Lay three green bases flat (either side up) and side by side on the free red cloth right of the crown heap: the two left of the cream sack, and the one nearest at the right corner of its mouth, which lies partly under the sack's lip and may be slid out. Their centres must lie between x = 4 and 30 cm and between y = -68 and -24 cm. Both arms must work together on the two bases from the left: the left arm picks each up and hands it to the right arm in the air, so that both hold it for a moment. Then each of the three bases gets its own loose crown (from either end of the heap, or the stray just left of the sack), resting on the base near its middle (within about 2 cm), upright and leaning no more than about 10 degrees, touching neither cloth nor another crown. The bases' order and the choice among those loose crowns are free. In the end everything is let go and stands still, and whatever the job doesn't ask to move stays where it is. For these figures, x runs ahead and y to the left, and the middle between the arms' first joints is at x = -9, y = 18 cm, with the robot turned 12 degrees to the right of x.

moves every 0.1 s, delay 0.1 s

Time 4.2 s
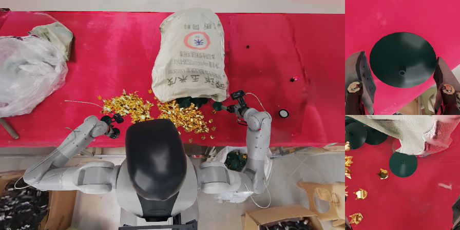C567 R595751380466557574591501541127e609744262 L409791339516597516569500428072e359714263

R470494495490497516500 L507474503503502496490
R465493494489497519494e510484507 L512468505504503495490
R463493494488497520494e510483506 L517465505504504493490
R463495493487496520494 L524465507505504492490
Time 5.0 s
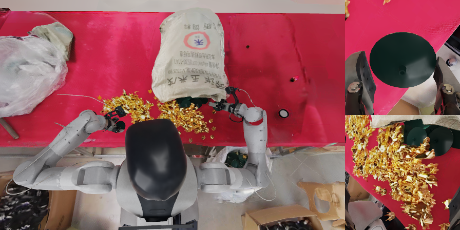C567 R564745374427546551567565537118e612739269 L425765344538589523562493422072e357704264

R463494493488497520500 L537471510505505490490
R460493493488496522500 L538470510505505490490
R459492493488496522500 L537471510505504490490
R460492494488496522495 L537471510505504490490
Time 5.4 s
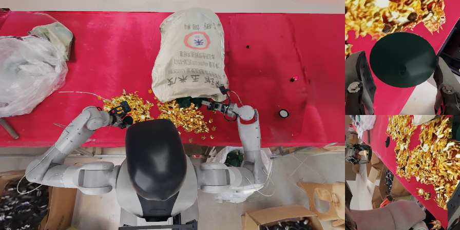C567 R548742371413528540540588526114e609743272 L440753348552582526556491418072e360715269

R460491493488496522495 L536471509505504491490
R459491492487496522494e482522504 L536471509505504490490
R459491492488496522500 L536471509505505490490e510509525
R459492492488496521495 L536472510504505490490e511507526
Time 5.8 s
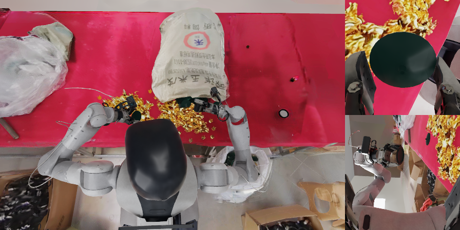C567 R531737368406504533508599510109e602752274 L455742351564571528550489414072e364723278

R459491492488496522500 L536472510504504491490
R459491491488496522495 L536472510505504491490
R459492491487495522500 L536472509505504491490
R457491490488495522500 L534473509504504491490
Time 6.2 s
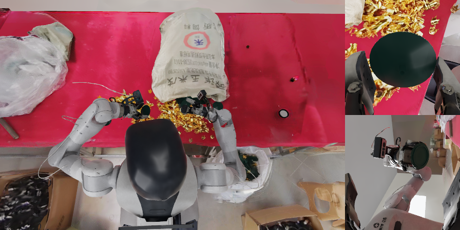C567 R515733366407479530476597492103e590762273 L469730355575560528543488411072e370728289

R454490489488496522500 L532475508504504491490
R452489488489496519500 L526480507503503493490
R452489487491497516500 L521484505502502495490
R465491489494498511500 L515489504502501496490
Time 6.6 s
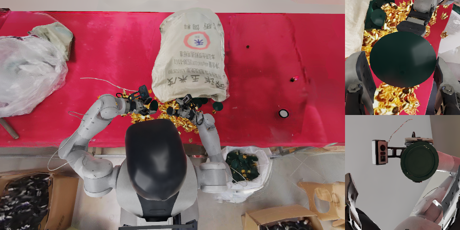C567 R496729362415458531450583476103e575771271 L480720358583550527537488408072e377732297

R476494491496498508500 L511492502502501497490
R489497497499499504500 L506497501
R495499498 L502499501
hold
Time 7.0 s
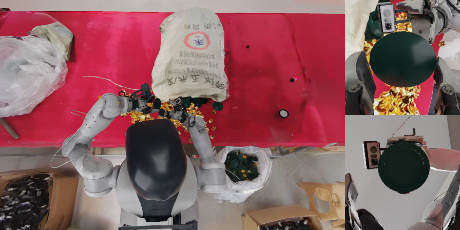C567 R488726359418452532443577471102e567774270 L484718359585546527536488407072e380732299

hold
hold
hold
hold
hold
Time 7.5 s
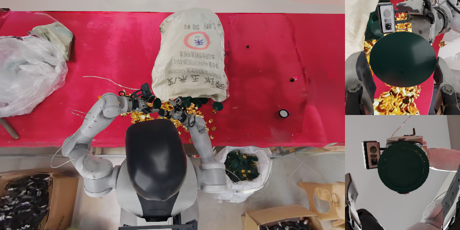C567 R488726359418452532443577471102e567774270 L484718359585546527536488407072e380732300

R492495498
R485490497
R483486495
R485486495
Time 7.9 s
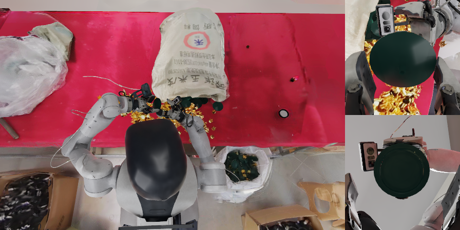C567 R484724359418452532443577471102e566774270 L484718359584546527536489407072e379732300

R489489496
R492492497
R496496499
R498498499
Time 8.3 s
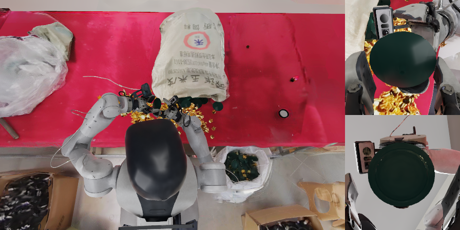C567 R480721358418452532443577471102e563775271 L484718359584546527536489407072e379732300

R499499499500500500460
R500499499500500500460
R500500500499500500460
R500501500499500500460
